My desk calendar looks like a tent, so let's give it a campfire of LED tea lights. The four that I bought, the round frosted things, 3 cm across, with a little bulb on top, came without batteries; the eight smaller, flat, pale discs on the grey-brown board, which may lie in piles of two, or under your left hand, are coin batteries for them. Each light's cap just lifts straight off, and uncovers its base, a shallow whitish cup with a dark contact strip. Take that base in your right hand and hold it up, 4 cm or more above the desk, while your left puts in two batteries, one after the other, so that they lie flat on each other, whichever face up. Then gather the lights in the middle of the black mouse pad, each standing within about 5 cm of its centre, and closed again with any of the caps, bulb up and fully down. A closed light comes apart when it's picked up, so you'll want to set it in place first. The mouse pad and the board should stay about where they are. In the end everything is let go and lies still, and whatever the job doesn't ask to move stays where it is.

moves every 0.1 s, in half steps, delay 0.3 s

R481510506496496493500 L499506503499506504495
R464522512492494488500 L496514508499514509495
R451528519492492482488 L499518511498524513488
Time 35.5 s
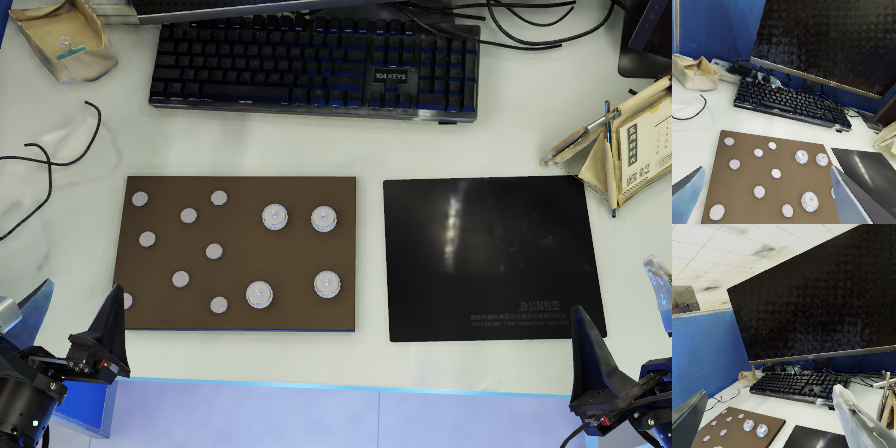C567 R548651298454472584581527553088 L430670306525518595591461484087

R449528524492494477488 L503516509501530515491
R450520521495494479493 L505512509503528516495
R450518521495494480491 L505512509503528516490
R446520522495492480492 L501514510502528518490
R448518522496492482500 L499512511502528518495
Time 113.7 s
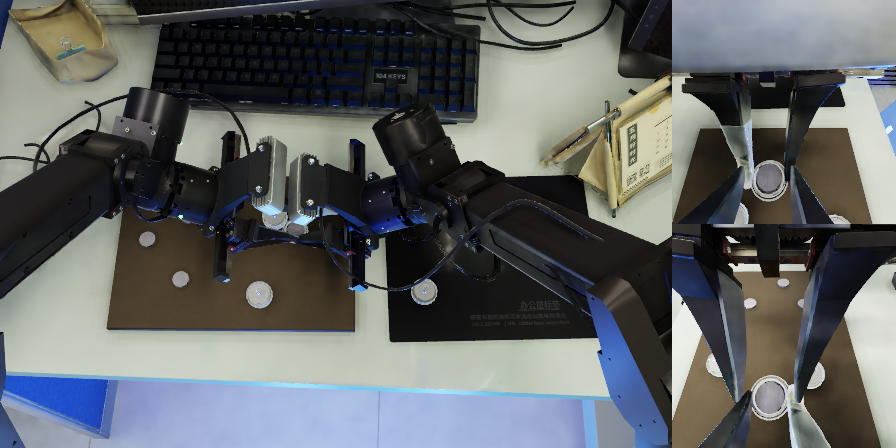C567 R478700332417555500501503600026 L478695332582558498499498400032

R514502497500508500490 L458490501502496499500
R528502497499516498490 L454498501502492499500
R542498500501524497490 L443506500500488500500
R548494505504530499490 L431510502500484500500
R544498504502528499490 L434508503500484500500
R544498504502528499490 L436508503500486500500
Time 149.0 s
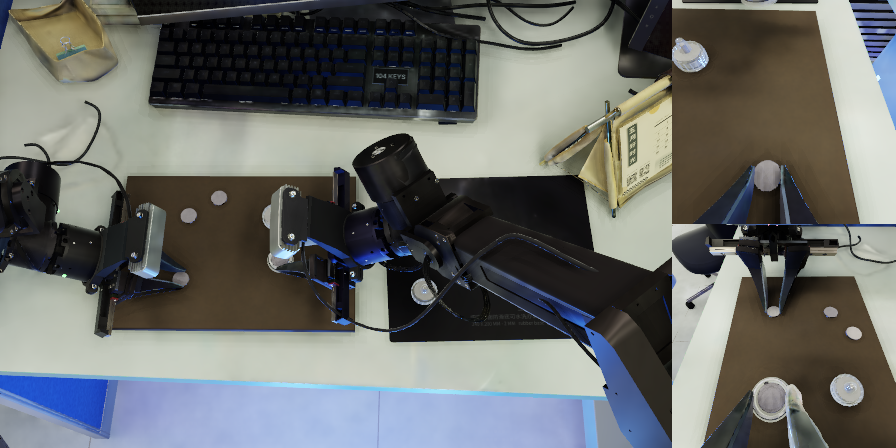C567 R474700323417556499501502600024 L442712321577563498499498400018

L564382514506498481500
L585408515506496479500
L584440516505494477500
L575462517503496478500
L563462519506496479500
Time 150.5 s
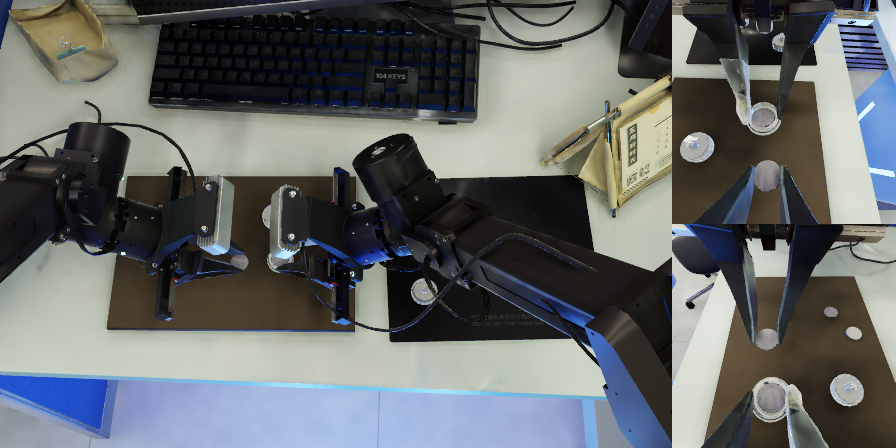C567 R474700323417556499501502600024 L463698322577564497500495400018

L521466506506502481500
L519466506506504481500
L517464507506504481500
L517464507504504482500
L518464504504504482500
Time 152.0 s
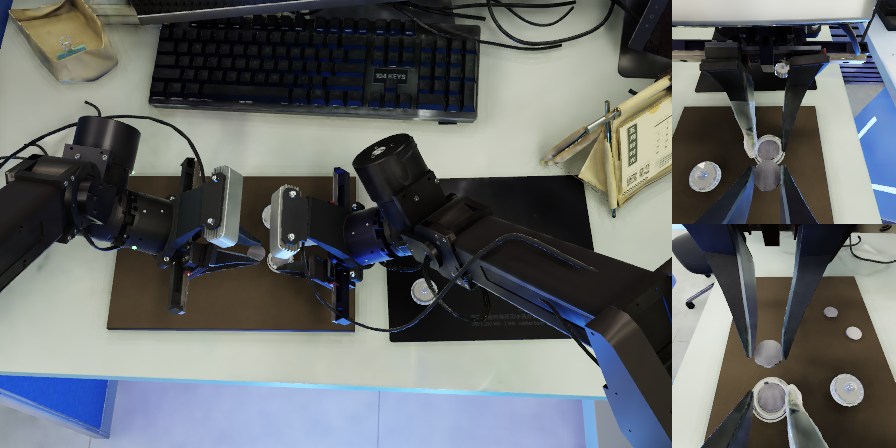C567 R474700323417556499501502600024 L467693323582557498499498400018

L511502501
L509506501
L511510501
L513512500
L511516501
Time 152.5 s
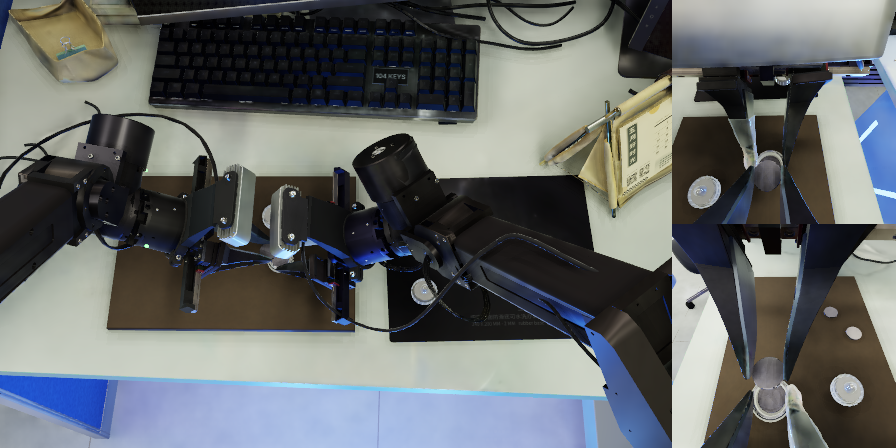C567 R474700323417556499501502600024 L471693323583556498498499400018

L506514500
L501512502
L497510503
L496510501
L496510501
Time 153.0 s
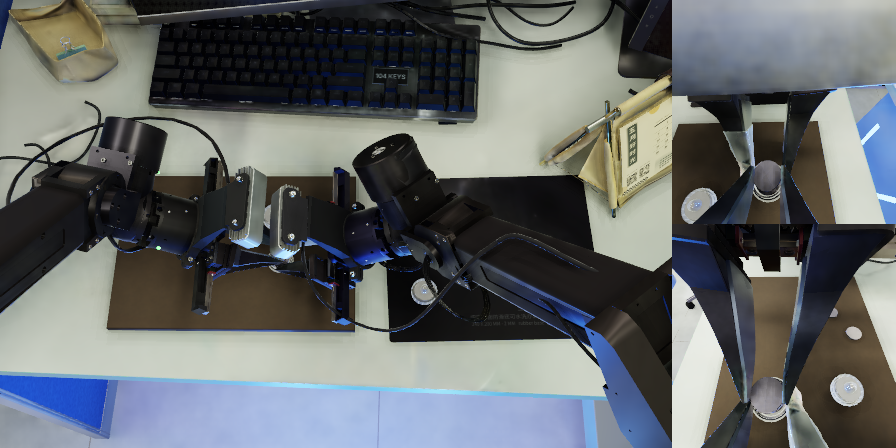C567 R474700323417556499501502600024 L474693323583556497498499400018

L496508501
L498506501
L498504501
hold
hold
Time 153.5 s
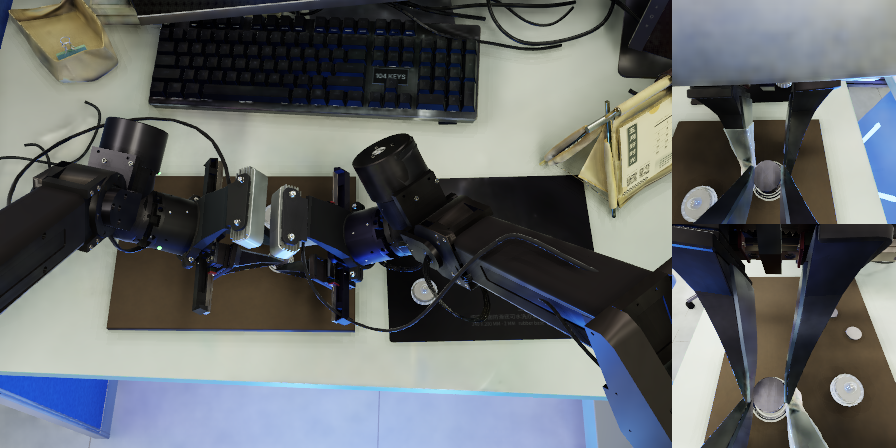C567 R474700323417556499501502600024 L474694323582557498498498400018

hold
hold
L500500500500500500515
L500500500500500500515
L500500500500500500509
hold
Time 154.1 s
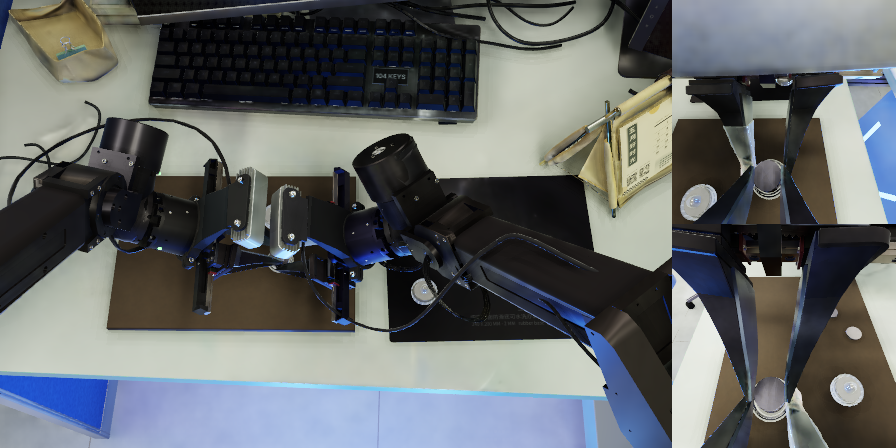C567 R474700323417556499501502600023 L473695323582557498499498400023

hold
hold
L487494500
L472488499
R518500502500508500490 L461494511
R538502506499516498490 L461498522502502499500
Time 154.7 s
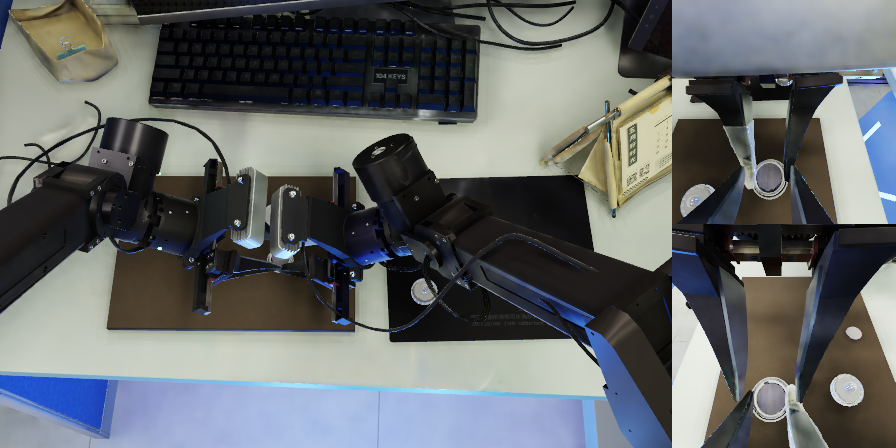C567 R474700323417556499501502600023 L473695323582557498499498400032

R556500515501526497490 L453506531500502500500
R562498521502530499490 L446510535500502500500
R560498520502528499490 L448510532500502500500
R560498520502528499490 L449512530500504500500
R563500519502530499490 L446514533501504502500
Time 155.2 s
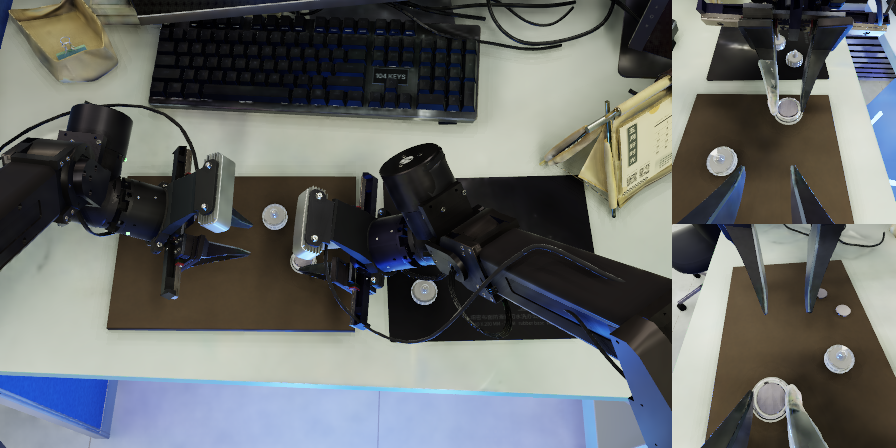C567 R484701323418557509513503599023 L461696330580560499500498400032

R561500519501528497490 L447516531
R563500519501530497490 L452528527501502502500
R565500518501530497490 L456542525499502504500
R561500517502528499490 L460544524
R565500518502530499490 L475544513
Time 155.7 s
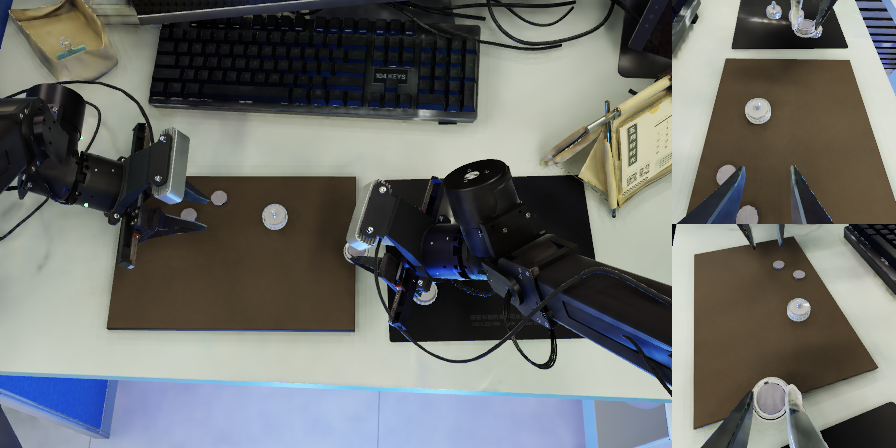C567 R499701326423558526534503594023 L449701339580561499500499400032

R572500520499532498490 L489544504
R561500519501528497490 L496538501
R563502517501528497490 L498520501
R569502517499532498490 L500504500
R563500519501528497490 L499504498
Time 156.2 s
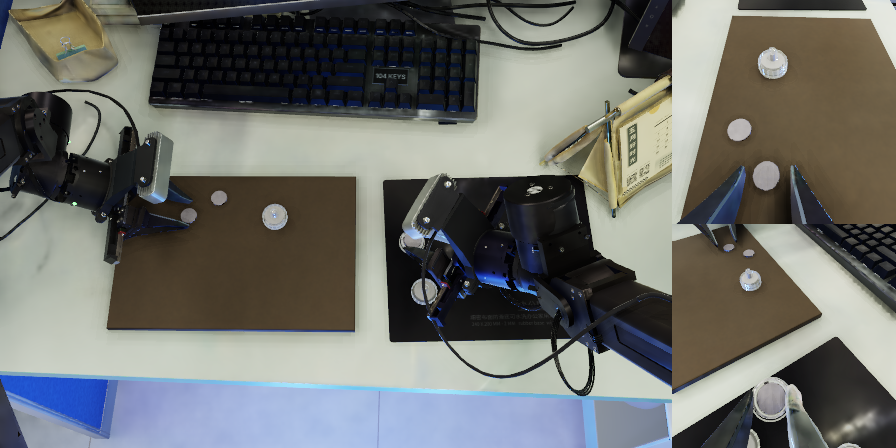C567 R514702329432559542555503584023 L443712342579562498499498400032

R563504517502528499490 L499504498
R571508516501532497490 L499504498
R563506517501528497490 L499504498
R552516516502526499490 L499504498
R544526512502524499490 L499504498
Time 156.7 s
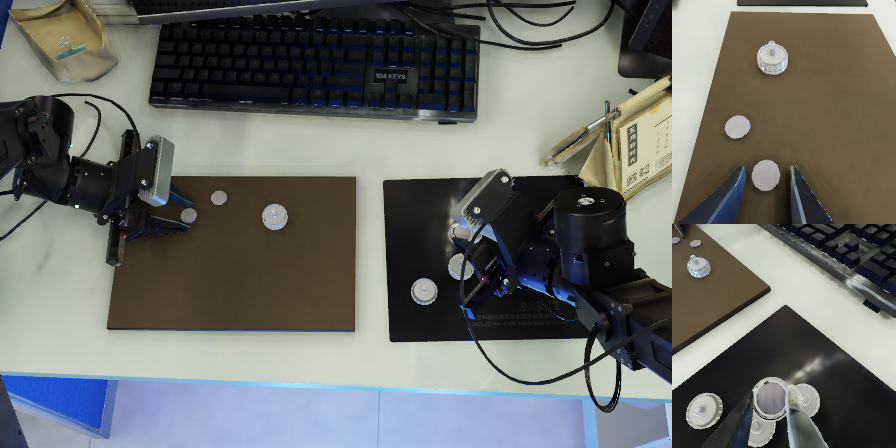C567 R530703332444561556572503570023 L443712342579561498499498400032

R540528512499524498490 L499504498
R534522512501520497490 L497504499
R522512509502514499490 L497504499
R513514506502510499490 L497504499
R506518506502508499490 L497504499
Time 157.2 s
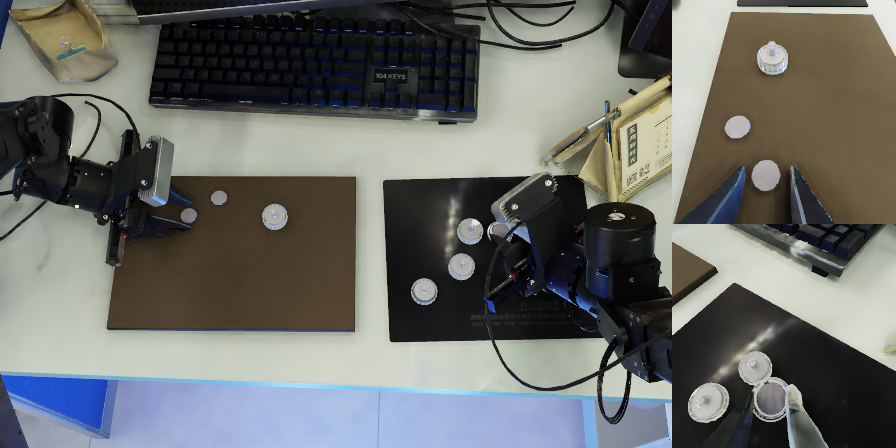C567 R539708333454562564582502557023 L443712342579561498499498400032

R506520504501508497490 L497504499
R506516504502508499490
R506514504502508499490
R506516504500508500490
R506514504501508497490
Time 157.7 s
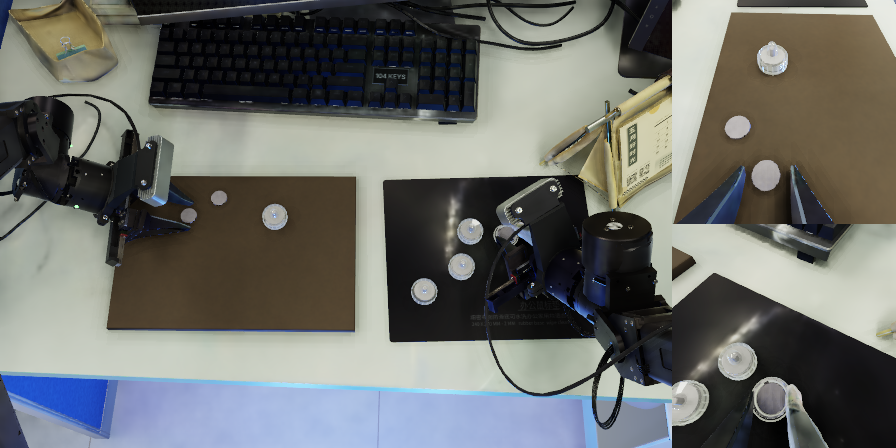C567 R541712334458561566585502553023 L443712342579561498499498400032

R505510503501506497490
R503504503
R503504503
R503502503
R503502501
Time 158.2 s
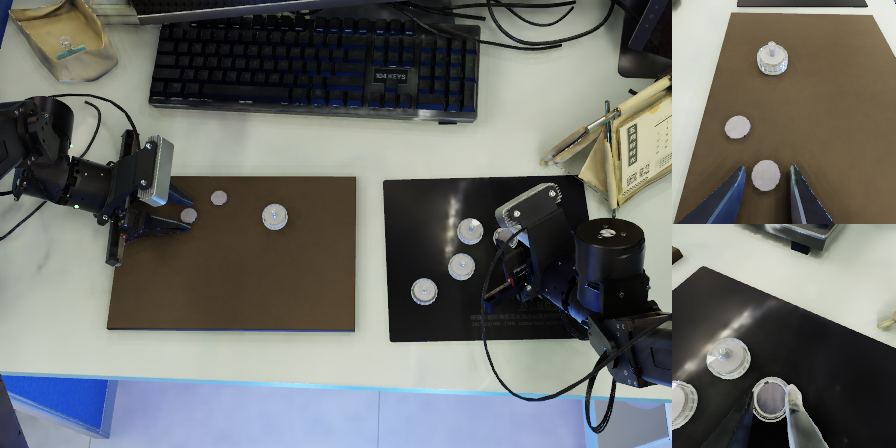C567 R541715334460562568587502550023 L443712342579561498499498400032

R504504501
R504502501
hold
hold
hold
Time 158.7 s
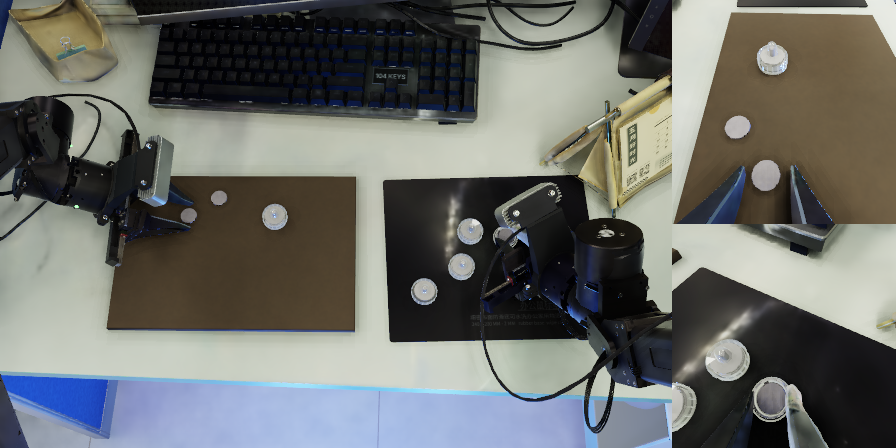C567 R541715334460561568587501550023 L443712342579561498499498400032

hold
hold
R502502499500500500517
R502502499500500500517
R500502500500500500512
R496498499
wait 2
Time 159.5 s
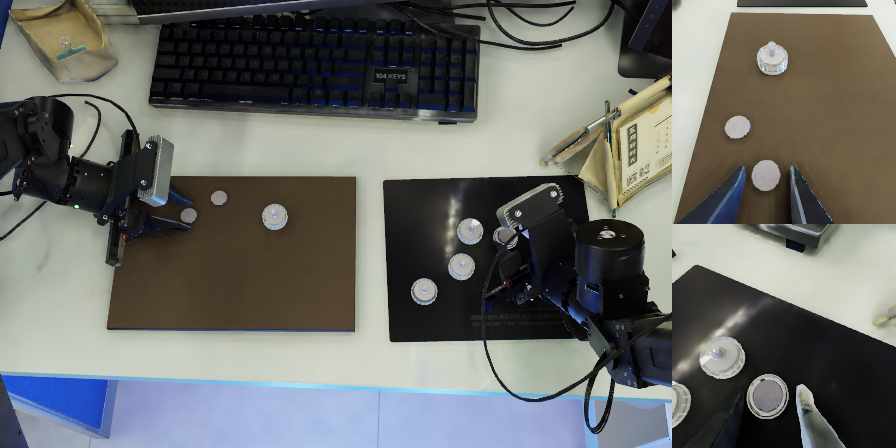C567 R542715334461562569587501549039 L443712342579561498499498400032

hold
R496484501
R498472501
R496454501
R494448500498496501500
R466460501498492501500
R439476500496488501500
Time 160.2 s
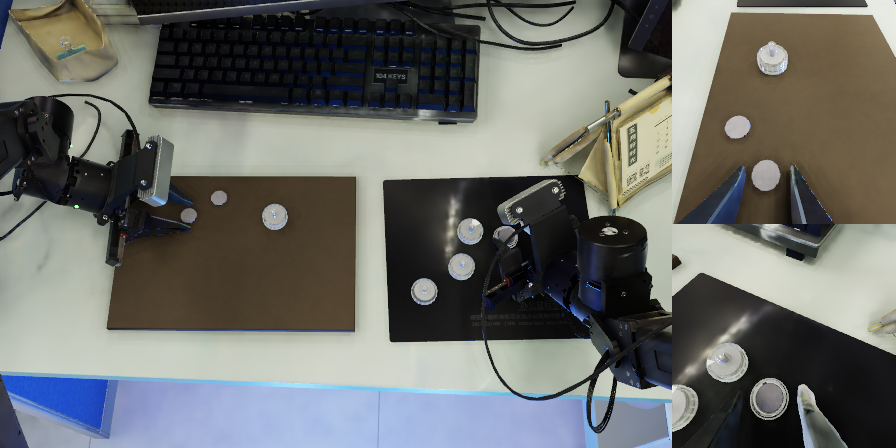C567 R542710335461561569587501549039 L443712342579561498499498400032

R431484502497488499500
R434490505499488498500
R432498506497488499500
R430500507498490501500
R429500507500490500505
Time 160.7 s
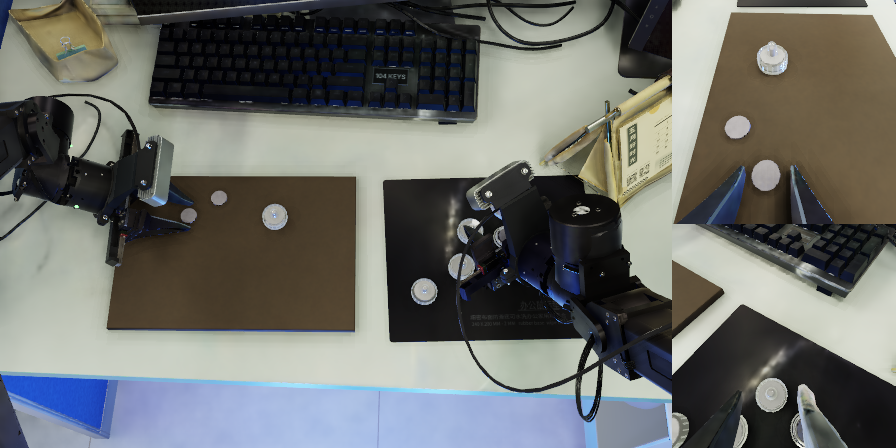C567 R529703336455561565582501557039 L443712342579561498499498400032

R427498510500490500505
R429496509500488500500
R431498509500488500500
R429500507500488500500
R429500507500490500500
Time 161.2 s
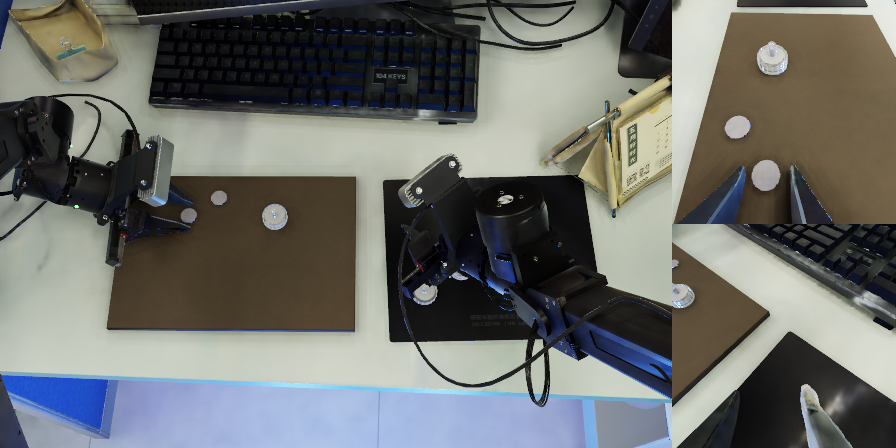C567 R510703337448561559576502565044 L443712342579561498499498400032

R429500507499490498500
R429500509499488498500
R430500507500488500500
R432500506500488500500
R438498504499490498500
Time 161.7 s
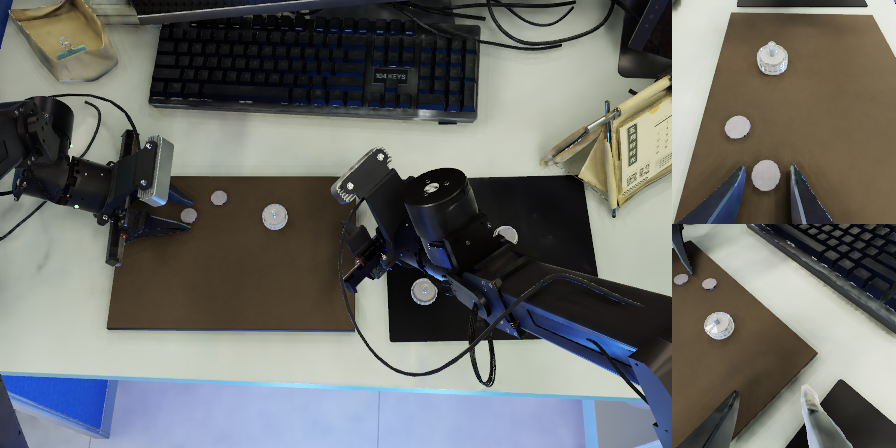C567 R492704339442562553568501573044 L443712342579561498499498400032

R447498505499492498500
R459500503500492500500
R472500503
R476498504500496500500
R477498501500496500500
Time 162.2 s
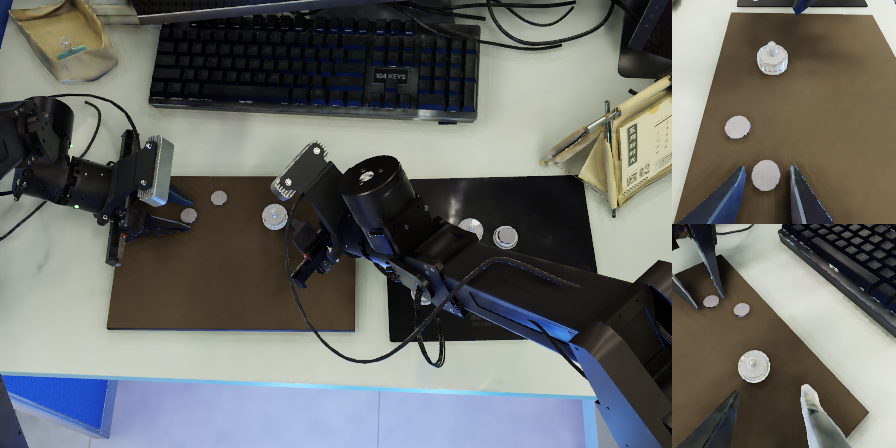C567 R478704340438562548562502578044 L443712342579561498499498400032

R479500501500496500500
R484500501
R484498501500496500500
R484498501
R482498502500496500500
